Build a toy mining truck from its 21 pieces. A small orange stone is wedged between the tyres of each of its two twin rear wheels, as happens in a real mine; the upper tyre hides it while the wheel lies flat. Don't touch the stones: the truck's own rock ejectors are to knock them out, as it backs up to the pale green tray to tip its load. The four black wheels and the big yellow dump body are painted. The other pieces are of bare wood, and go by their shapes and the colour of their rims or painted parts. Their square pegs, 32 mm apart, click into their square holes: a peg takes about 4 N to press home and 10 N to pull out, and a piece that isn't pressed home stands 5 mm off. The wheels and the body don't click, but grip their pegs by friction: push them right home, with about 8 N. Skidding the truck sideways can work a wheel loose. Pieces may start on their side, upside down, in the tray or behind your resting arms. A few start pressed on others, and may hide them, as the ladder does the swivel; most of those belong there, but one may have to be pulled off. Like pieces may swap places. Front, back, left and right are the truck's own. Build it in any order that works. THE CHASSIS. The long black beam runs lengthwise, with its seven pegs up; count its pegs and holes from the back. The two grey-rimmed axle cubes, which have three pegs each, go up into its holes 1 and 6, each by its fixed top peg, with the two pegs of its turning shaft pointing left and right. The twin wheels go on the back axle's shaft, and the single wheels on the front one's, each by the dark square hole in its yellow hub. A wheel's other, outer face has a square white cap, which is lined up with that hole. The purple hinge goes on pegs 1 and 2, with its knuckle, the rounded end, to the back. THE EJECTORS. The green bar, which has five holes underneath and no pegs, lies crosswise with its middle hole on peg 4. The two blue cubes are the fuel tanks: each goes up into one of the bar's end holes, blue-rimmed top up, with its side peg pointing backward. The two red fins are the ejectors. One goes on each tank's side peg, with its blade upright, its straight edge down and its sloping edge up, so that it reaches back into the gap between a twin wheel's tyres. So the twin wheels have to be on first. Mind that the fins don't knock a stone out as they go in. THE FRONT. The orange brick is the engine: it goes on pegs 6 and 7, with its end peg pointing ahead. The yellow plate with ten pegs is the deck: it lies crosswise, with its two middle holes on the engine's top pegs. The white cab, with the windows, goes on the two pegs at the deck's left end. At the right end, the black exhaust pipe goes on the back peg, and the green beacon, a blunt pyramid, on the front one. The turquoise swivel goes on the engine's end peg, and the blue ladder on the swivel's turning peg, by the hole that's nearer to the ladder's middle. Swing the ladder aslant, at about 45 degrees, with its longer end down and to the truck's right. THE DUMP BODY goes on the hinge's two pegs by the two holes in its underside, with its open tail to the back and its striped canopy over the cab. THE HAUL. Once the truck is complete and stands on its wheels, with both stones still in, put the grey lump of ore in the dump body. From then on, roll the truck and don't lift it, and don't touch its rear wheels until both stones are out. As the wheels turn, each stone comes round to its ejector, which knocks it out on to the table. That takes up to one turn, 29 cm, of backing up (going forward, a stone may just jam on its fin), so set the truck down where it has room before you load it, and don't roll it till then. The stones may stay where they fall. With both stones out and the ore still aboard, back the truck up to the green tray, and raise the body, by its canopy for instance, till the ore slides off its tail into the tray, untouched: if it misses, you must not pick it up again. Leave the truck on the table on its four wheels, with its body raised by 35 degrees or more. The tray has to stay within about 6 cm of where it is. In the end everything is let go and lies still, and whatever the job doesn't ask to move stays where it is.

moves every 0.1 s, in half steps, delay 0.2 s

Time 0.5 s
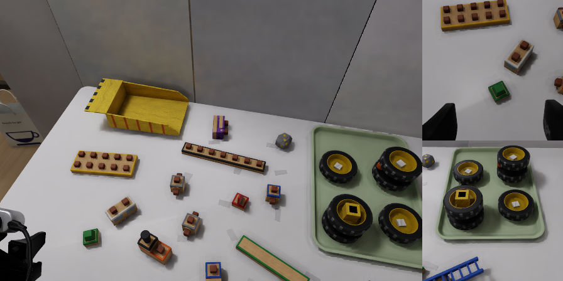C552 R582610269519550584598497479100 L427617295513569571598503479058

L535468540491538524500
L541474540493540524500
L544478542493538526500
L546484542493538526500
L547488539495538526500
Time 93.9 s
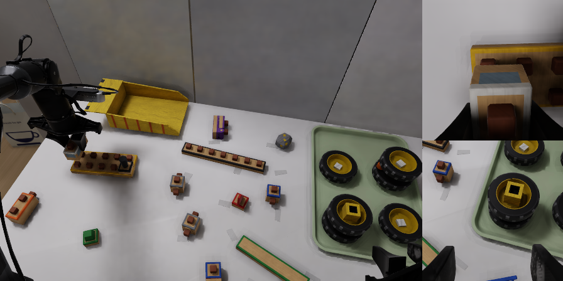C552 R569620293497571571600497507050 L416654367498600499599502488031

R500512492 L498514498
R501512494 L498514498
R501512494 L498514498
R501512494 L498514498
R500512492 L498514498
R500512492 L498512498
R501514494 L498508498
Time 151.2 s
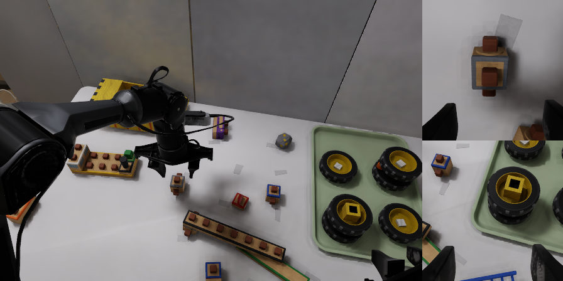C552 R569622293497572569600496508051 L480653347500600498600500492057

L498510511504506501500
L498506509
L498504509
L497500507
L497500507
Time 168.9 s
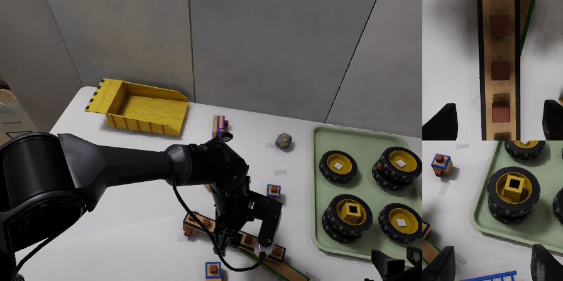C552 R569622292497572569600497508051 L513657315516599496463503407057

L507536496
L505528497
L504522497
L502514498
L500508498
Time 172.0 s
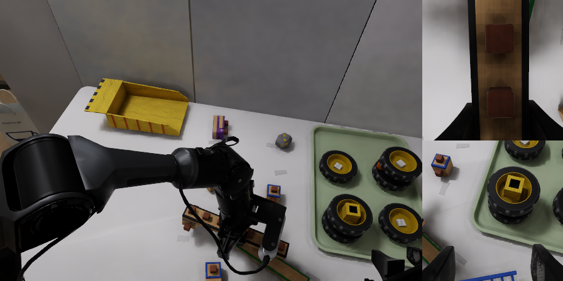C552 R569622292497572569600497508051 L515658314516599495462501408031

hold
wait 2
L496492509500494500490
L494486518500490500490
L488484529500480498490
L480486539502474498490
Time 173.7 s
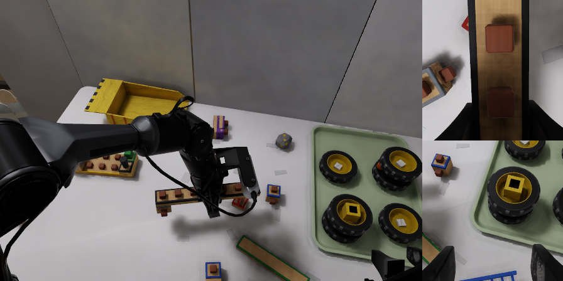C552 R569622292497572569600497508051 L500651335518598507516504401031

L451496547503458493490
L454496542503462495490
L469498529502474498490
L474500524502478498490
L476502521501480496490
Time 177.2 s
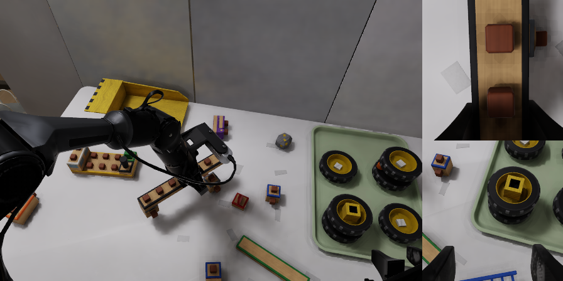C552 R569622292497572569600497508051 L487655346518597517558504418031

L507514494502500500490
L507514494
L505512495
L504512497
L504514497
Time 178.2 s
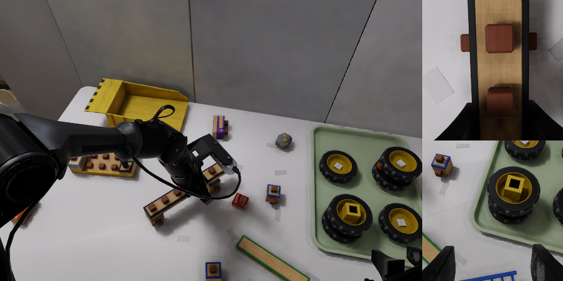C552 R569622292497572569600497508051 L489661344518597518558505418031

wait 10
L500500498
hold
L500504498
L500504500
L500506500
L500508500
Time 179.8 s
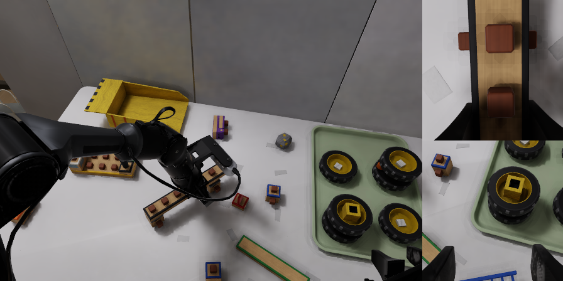C552 R569622292497572569600497508051 L489661343518597518558505418031

L500508500
L498510500
L500506500
hold
hold
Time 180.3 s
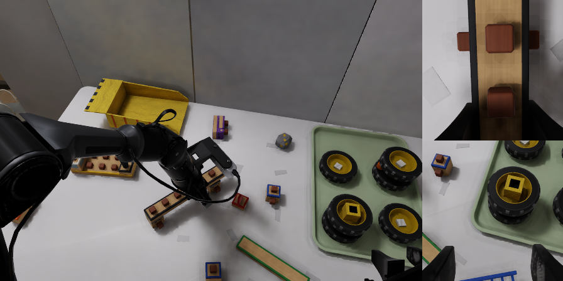C552 R569622292497572569600497508051 L489663343518597518558505418031

hold
L498504498
L497508496
L495510497498502500490
L495512495496502503490
L492514493
L492518491495500503490
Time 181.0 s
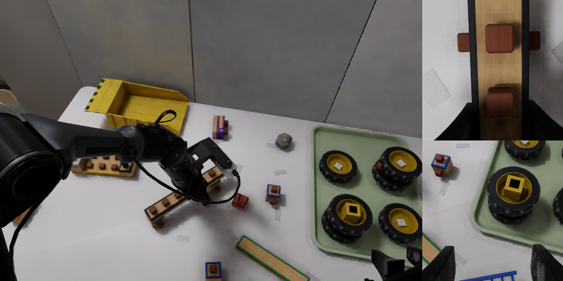C552 R569622292497572569600497508051 L489663344518596519558505419031

L492520491495500503490
L492522491495500505490
L490522490493498506490
L489524488493498506490
L489526486493500506490
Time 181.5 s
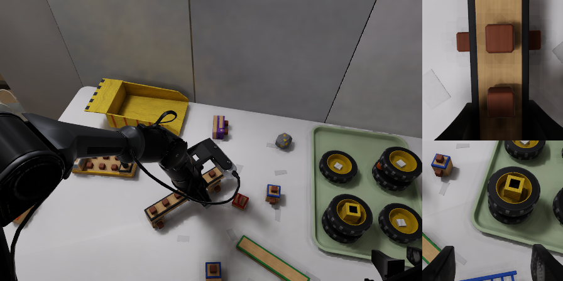C552 R569622292497572569600497508051 L489664344518597519557505418031

L489528486493500506490
L489528486493500506490
L489528486493500506490
L489526486493500506490
L489526486493500506490
L489526486493500506490
L489528486493500506490
L489526486493500506490
L489526486493500506490
L489524486493500506490
L489524486493500506490
L489524486493500506490
L489526486493500506490
L489524486493500506490
L489524486493500506490
L489524486493500506490
L489524486493500506490
L489524486493500506490
L492516489495500505490
L494506493496500503490
L497498496498500500490
L502490500
L502490498
L500492498
L500494500
L500494500
L500494498
L500494498
L500494498
L500494498
L500494498
L502494500
L502494500
L502494500
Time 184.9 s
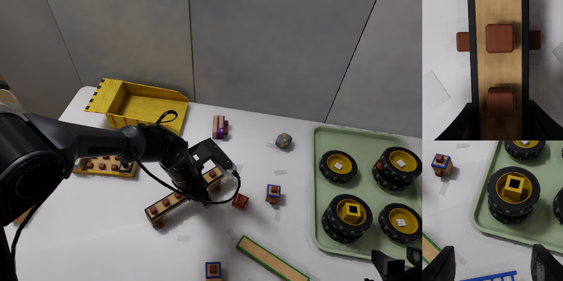C552 R569622292497572569600497508051 L490664344518597519557505418031

L500494500
L500494500
L500494500
L502494500
L502494500
L500496500
L500496500
L500498498
L500500498
L497504496
L497506495
L494510493496500503490
L494512491
L492514491
L492516489495500503490
L492518489495500505490
L491520488495500505490
L489522488493500506490
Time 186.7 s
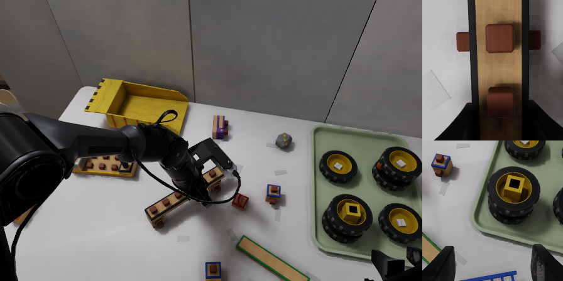C552 R569622292497572569600497508051 L490664344518597518557505418031

L489522488493500506490
L489524486493502506490
L487526486493500506490
L487526486494500509490
L487524486496500511490
L487526486500500508490
L489528488501500506490
L487530486498500502490
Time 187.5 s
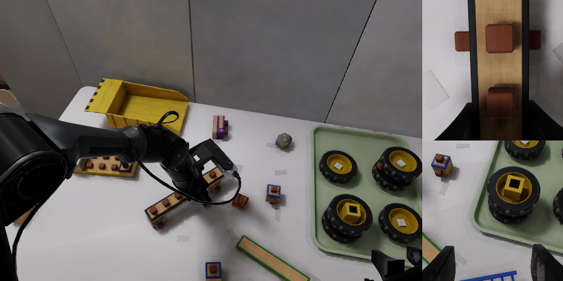C552 R569622292497572569600497508051 L490664344517597519557506418031

L489530486497500496490
L489528488491502496490
L489528488487502497490
L487526486484500501490
L488526484483500506490
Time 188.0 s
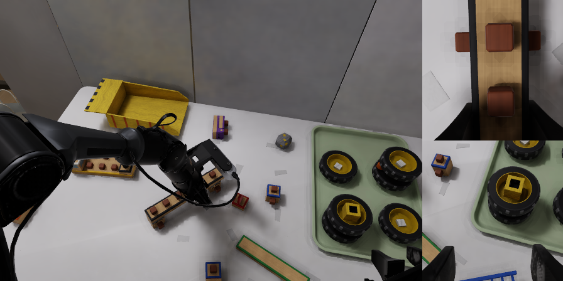C552 R569622292497572569600497508051 L490664344519596520557506418031

L488524484484500512490
L489520486487500515490
L488522484491500516490
L488524484494500518490
L487526484499500516490
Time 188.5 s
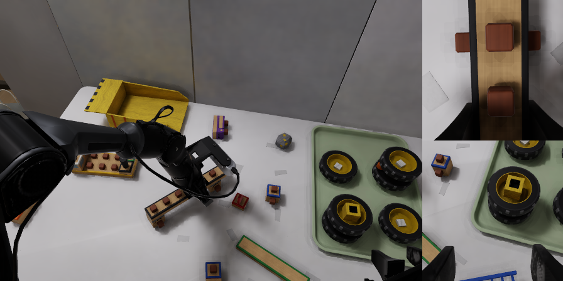C552 R569622292497572569600497508051 L490664344520597515557501418031

L487526484501500514490
L487528486499500506490
L485530485494502499490
L485530485494502499490
L487528484492502502490
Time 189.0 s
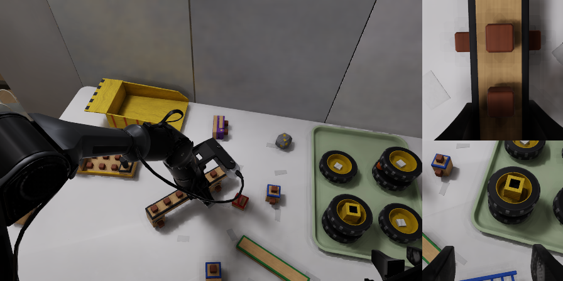C552 R569622292497572569600497508051 L490664344515597518557506418031

L487528484493500506490
L487526484493500506490
L487526484493500506490
L487526484493500506490
L487526484493500506490
L487526484493500506490
L487526484493500506490
L487526484493500506490
L487526484493500506490
L487526484493500506490
L487526484493500506490
L489516488495500505490
L494506493496500503490
L497498495498500500490
L502490498
L502492500
L502492500
L502492502
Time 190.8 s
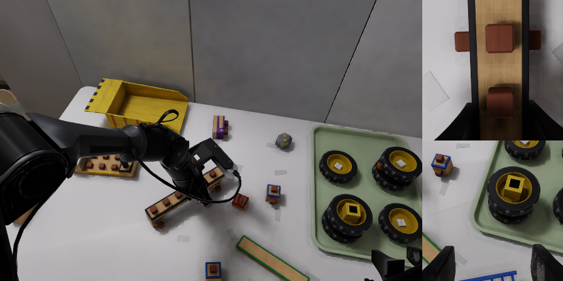C552 R569622292497572569600497508051 L490664344517597517557505418031

L502494502
L502494502
L502494502
L502494502
L502494502
L502494502
L502494502
L502494502
L502496502
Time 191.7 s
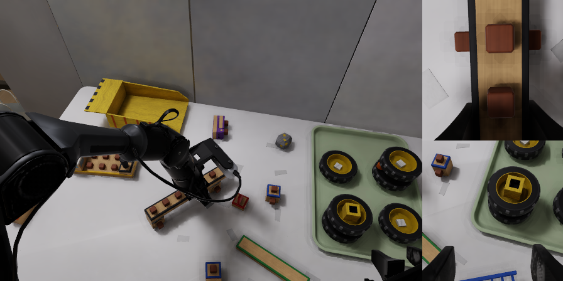C552 R569622292497572569600497508051 L490664343517597516557504418031

L502496502
L502496502
L502496502
L502496502
L502496502
hold
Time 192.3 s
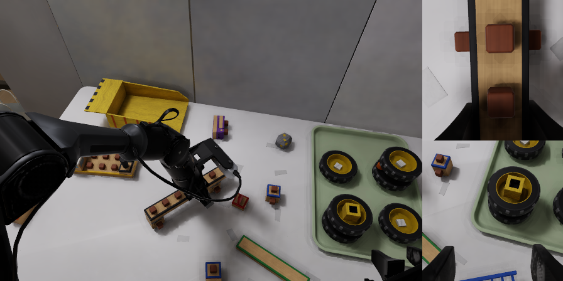C552 R569622292497572569600497508051 L489664343516597516557504418031

R500494510496504503540 L502484500
R502488520495508503540 L504472497
R504478538489516506534 L511450485499498494490
R505470552486520509515 L520436477498496488490
R506472566484524510505 L532440458496488480490
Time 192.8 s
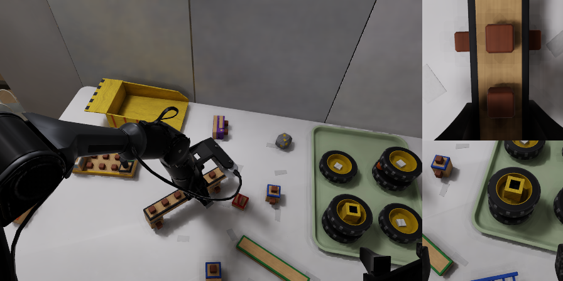C552 R569622294497573568600498506085 L489663343516598515557504418031

R505476574481526508500 L541452442492484473490
R507484562483522508500 L536468446493484475490
R510490565483524506500 L533476444493482475490
R509496574483524506500 L533472444492480473490
R508498568485524505500 L530474451493482475490
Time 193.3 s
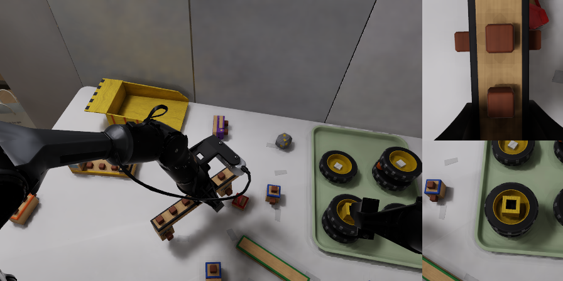C552 R570617307502581559599506489099 L496652333528595512561492421031

R511506569485526505500 L527474453493482475490
R513512573484526503500 L523474454493480475490
R515514570484526503500 L518476459493480477490
R517522570484526503500 L515478464494482479490
R517528572484528503500 L511480467492482481490
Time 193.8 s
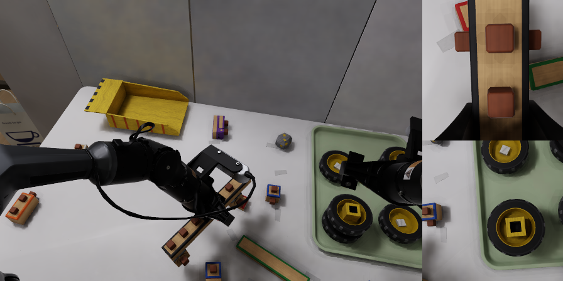C552 R570619322507588547596508472099 L501647321541591510567478429031

R516530568486526501500 L510482471494482483490
R516536568486526501500 L507484476495484485490
R518542566486528501500 L506486480495484485490
R519544563486528501500 L505488483495486487490
R521550559486528501500 L503490487496488489490
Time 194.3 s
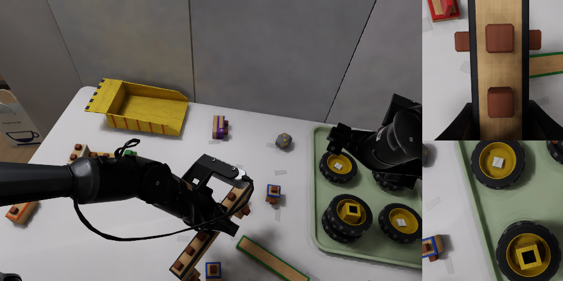C552 R571625336511592537589507456099 L503644314549587510570467437031

R522554557485528499500 L502490491498490490490
R521554553487526499500 L501492494498490492490
R522558548487526499500 L500494498501492496490
R524562546487526499500 L498496502502494498490
R522550534489522496500 L499496506
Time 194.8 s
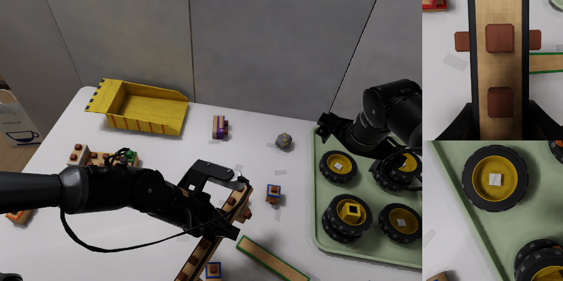C552 R573636349515596525580504440099 L504643310554584509572460443031

R520546526491520496500 L497498507
R519540523493516495500 L497498507
R518536519493516497500 L497498507
R517524511495510497500 L497498507
R516518507497508496500 L497498507
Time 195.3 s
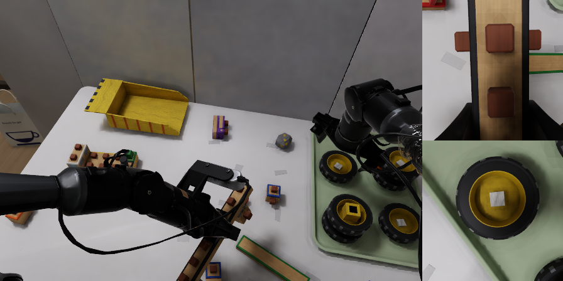C552 R576649357518597516570500428099 L504642309554583509573459445031

R514516507497506496500 L499500506
R514516507497506496500 L499500504
R514516507497506496500
R513512505497504496500
R513510505
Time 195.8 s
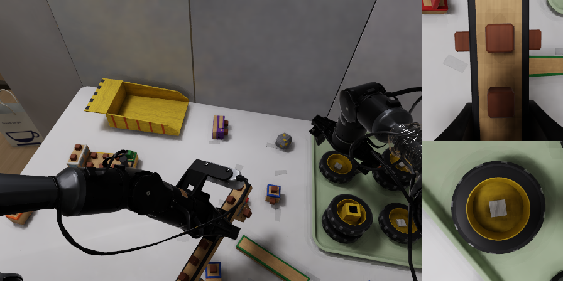C552 R577654359518597514566498425099 L504642310555583511573459445031

R513510503
R513510503499504496500
R513506501
R511502502
R511498502
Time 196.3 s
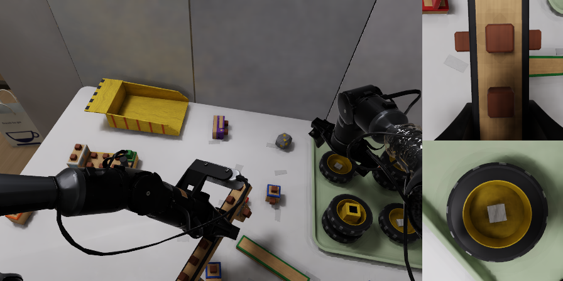C552 R577657359518598512565497424099 L504642310555583511573459445031

R511498502
R511498502
R509498502
R509498502
R507498503
R507498503
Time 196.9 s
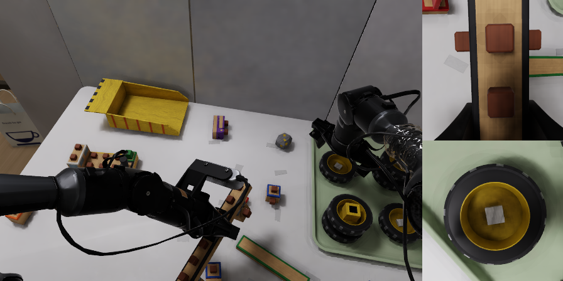C552 R578657359519597511564496424099 L504642310555583511573459445031

R507498503
R507498503
R507496503
R504498501
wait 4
R505512503
R509526506
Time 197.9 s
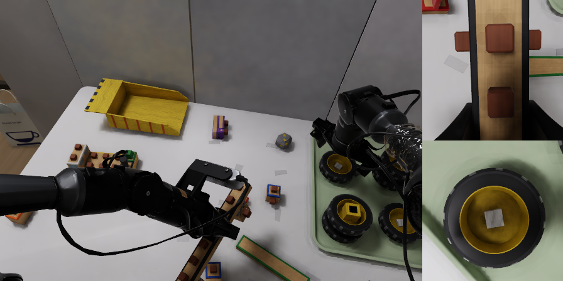C552 R578657359520597512564496423099 L504642310555583511573459445031

R512540510
R515548513
R513546514
R510544510
R508538509
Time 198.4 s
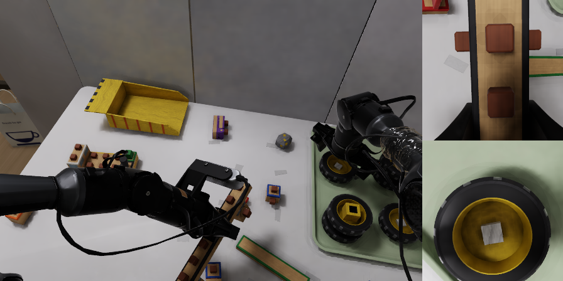C552 R580662360520597511564495423099 L504642310555583511573459445031

R506534507
R505526505
R505522503
R502512502
R502508500
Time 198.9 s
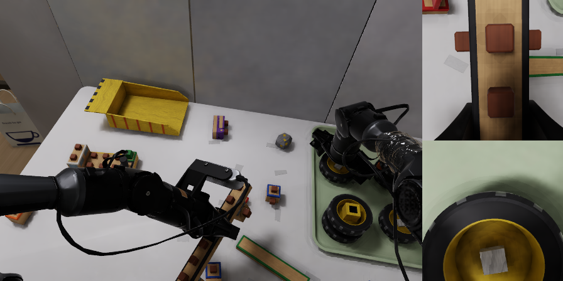C552 R582670362520597511564495423099 L504642310555583511573459445031

R500504500502498500460
R500504500502498500460
R500504498500500500460
R500504498500500500460
R500504498500500500460
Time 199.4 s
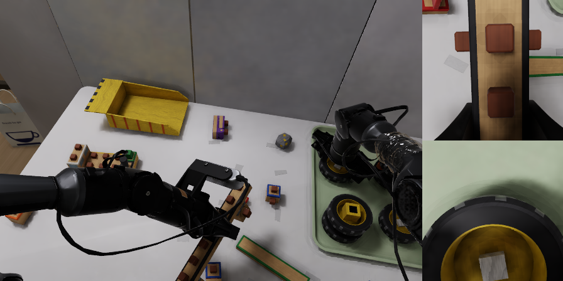C552 R582671362520597512564496423090 L504642310555583511573459445031

R500494498
R499484496
R499468496
R498454498
R498444500
R496442503
R494456501
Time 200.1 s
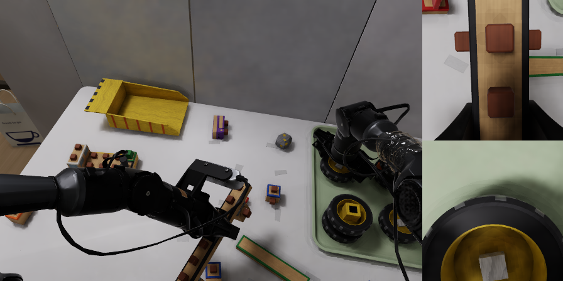C552 R583670362521597511563495423090 L504642310555583511573459445031

R494470499
R492480500
R492482502
R492482502
R492482502
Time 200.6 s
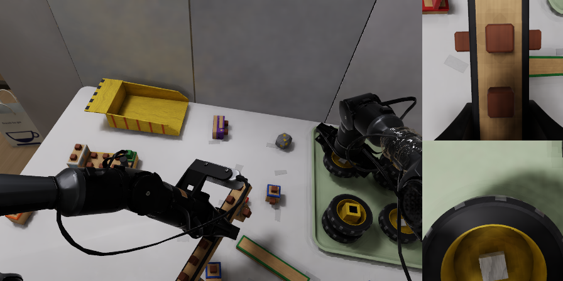C552 R583665362522597511564495423090 L504642310555583511573459445031

R492484502
R492484502
R492484502
R492484502
R492484502
R492484502
R492484502
R494486501
R496488501
R498494500
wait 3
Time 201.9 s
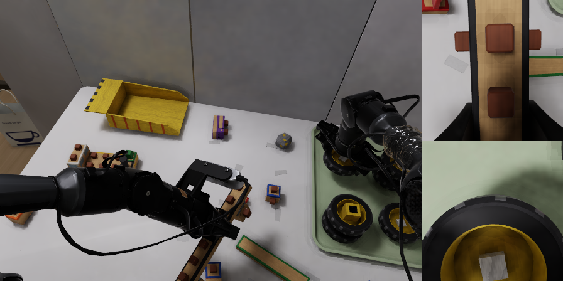C552 R583663362521597512564496423090 L504642310555583511573459445031

R488490501504498501490
R478480501509498504490
R457476499518496508490
R434480498525494511490
R417484493530492514490
R410482488532490518490
R427486491528492517490
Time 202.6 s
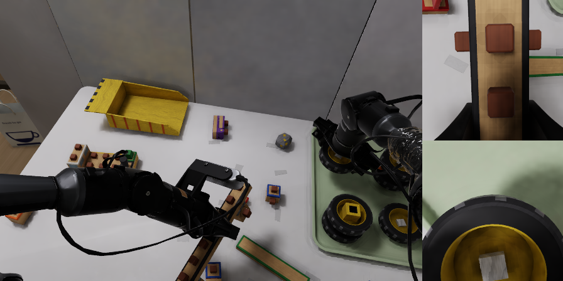C552 R577658361517596521566505425090 L504642310555583511573459445031

R427484485528494519490
R424482477529494520490
R430484476525494519490
R428482470525492521490
R427480462525492523490
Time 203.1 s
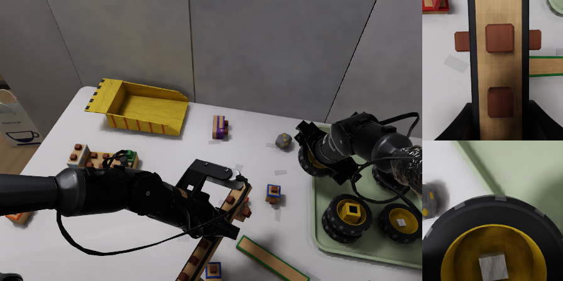C552 R562654357505592540567526431090 L504642310555583511573459445031

R433482463525492521490
R434480457523492524490
R434478450524492526490
R441480451523492524490
R442478447522494526490
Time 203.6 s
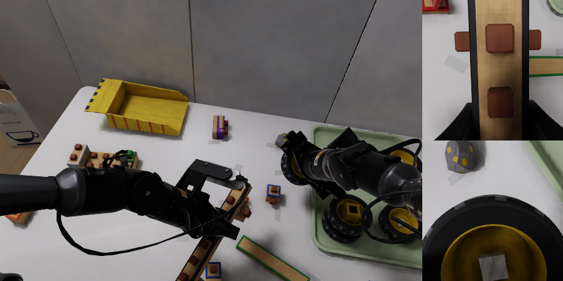C552 R550649349490584553565546440090 L504642310555583511573459445031

R443478441522494528490
R448478439522492526490
R452476437520492526490
R455476432520492528490
R459478433518492529490
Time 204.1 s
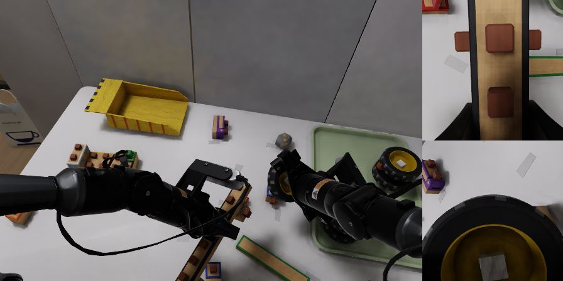C552 R540645338476574563559562449090 L504642310555583511573459445031

R462478428518492529490
R466476427518490529490
R473480438515492523490
R479482447511494522490
R482486455510494518490
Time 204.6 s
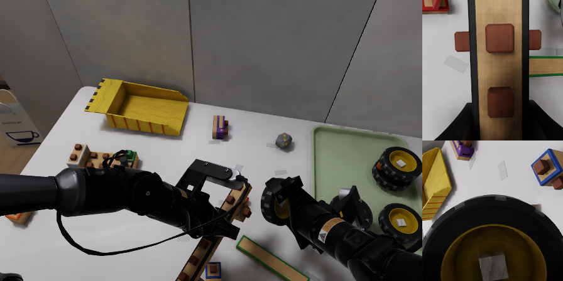C552 R533640323460560569547579460090 L504642310555583511573459445031

R485488458510494518490
R487490468507496515490
R481494477507496513490
R479498486504496511490
R478502490506496509490
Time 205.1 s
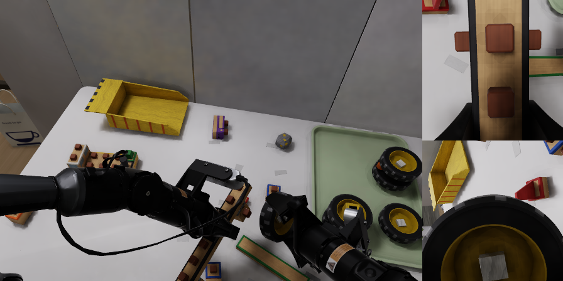C552 R530638315452551571540585466090 L504642310555583511573459445031

R480508492504498507490
R483514495
R484516499
R486514501
R490510500
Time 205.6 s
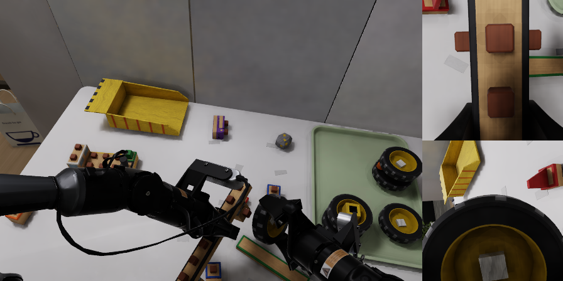C552 R527637314449547572536588468090 L504642310555583511573459445031

R494506501
R494502501
R494502501
R494502501
R494502501
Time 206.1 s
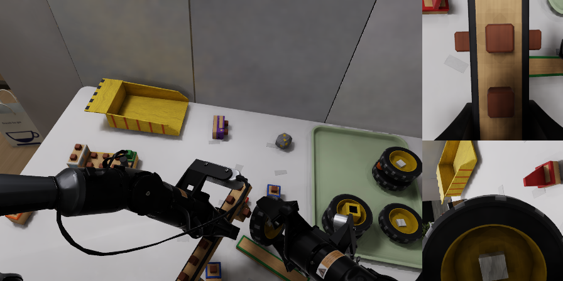C552 R526639314449548572536587467090 L504642310555583511573459445031

R494502501
R494502501
R494502501
hold
hold
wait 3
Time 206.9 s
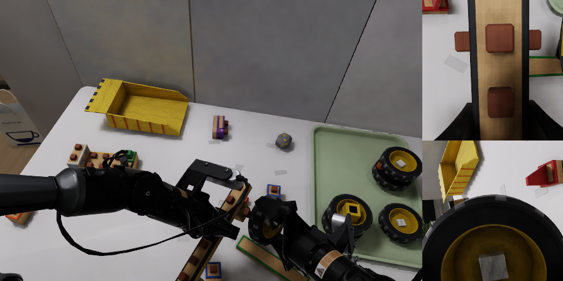C552 R525639314448547572536588469090 L504642310555583511573459445031

hold
R494504501500498502490
R489506504500496502490
R489504504
R487502507501496504490
R486500509
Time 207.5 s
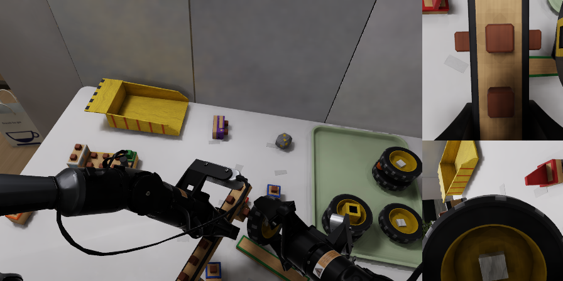C552 R525640315448547572535588468090 L504642310555583511573459445031

R488498509
R489498508
R488500509
R489498506
R493496506
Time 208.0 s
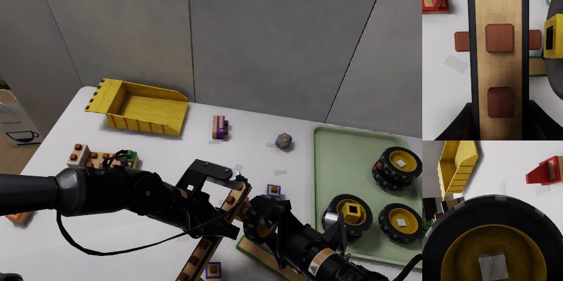C552 R523641316447546571535588469090 L504642310555583511573459445031

R496494503
R498496502
R498496502
R498496502
R498496502
R498496502
R498496502
R498496502
R498496502
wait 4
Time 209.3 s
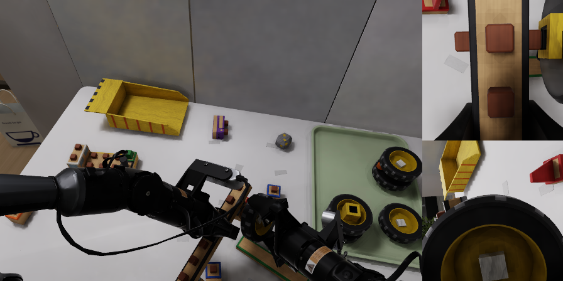C552 R522641316446545571534589470090 L504642310555583511573459445031

hold
R500502498
R496502499
R494504501
R493504504
R495506505
R495504505
R493504504
R495502503
R496502503
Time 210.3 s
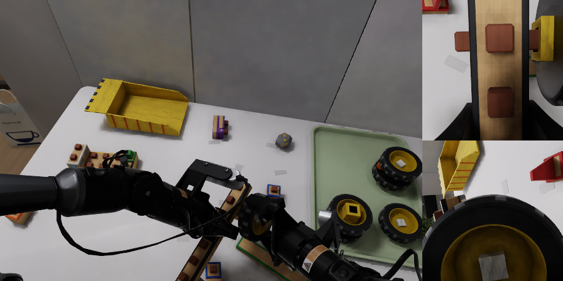C552 R521642317446546570535589469090 L503642310555583511573460445031

hold
hold
hold
R496500501 L504498499
R494502501500498500490 L505496497502502498490
R492502502 L507494496
